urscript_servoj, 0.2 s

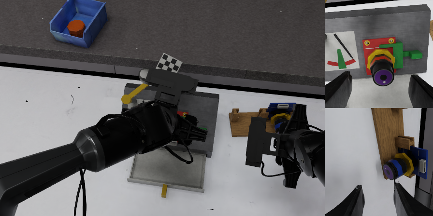R joints 12 100 -63 -16 24 -64, 429 -233 112, 58 1 -82, 82 2 58, 31. L joints -46 113 -91 31 48 -57, 403 8 164, 60 -5 -80, -13 -99 -4, 61. Camera 18 -46 758, 57 10 -81, 18 -98 0
servoj([0.2008, 1.7411, -1.1020, -0.2760, 0.4173, -1.1166]) # right
rq_move(176) # right
servoj([-0.8076, 1.9655, -1.5956, 0.5356, 0.8346, -0.9998]) # left
rq_move(100) # left

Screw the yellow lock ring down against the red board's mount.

rq_move(179) # right
servoj([-0.8196, 1.9881, -1.6117, 0.5546, 0.8811, -1.0260]) # left
rq_move(98) # left
